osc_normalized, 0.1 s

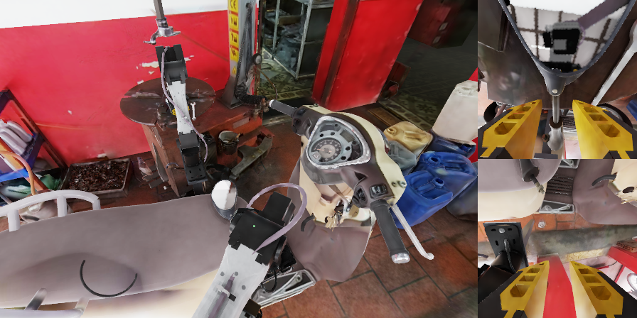R 111 -242 141, 26 4 -96, 96 4 26, 28. L 4 677 32, 0 3 -100, 99 13 0, 42. Camera -31 -416 718, 22 68 -70, 95 -31 0

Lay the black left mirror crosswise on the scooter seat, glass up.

[-0.002, -0.001, -0.001, -0.004, 0.002, 0.002, 0.40, 0.000, -0.007, -0.005, -0.004, -0.002, 0.001, 0.12]
